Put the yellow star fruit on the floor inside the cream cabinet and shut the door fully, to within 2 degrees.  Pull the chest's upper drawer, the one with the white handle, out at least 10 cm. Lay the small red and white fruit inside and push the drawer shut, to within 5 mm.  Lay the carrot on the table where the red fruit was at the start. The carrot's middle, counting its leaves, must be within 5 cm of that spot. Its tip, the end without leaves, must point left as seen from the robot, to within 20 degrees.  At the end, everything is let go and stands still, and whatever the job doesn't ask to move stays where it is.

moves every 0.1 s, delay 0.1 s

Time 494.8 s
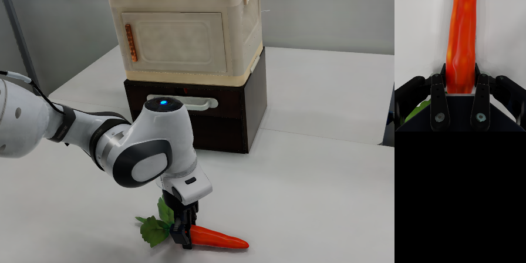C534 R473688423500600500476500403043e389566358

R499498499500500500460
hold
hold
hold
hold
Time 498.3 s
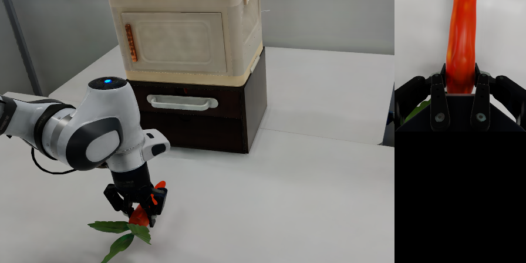C534 R447677428499600500598501479043e380557345

R488499500501472499490
R488499501501472499490
R488499500500472499490
R488499501500472499490
R488499501500472499490
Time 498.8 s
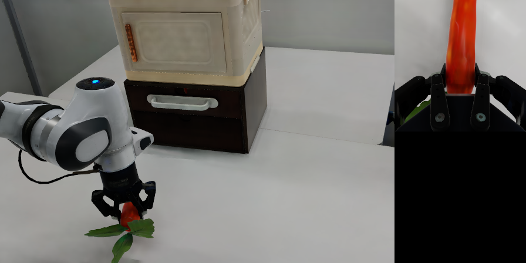C534 R441677429499600500599501516043e379556343

R487500501501472499490
R487500500501472499490
R487500500501472499490
R487499501501472499490
R487499501501472500490
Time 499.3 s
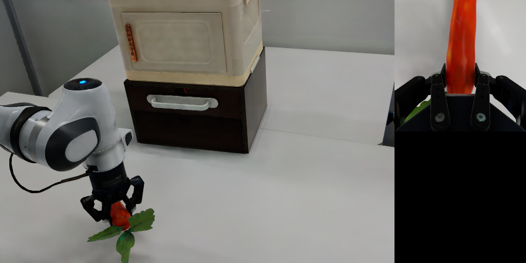C534 R435677430499600500587501550043e377555341

R490505502501473500490
R493512501501473499490
R497517501501479499490
R500519501501485499490
R503518501500489500490
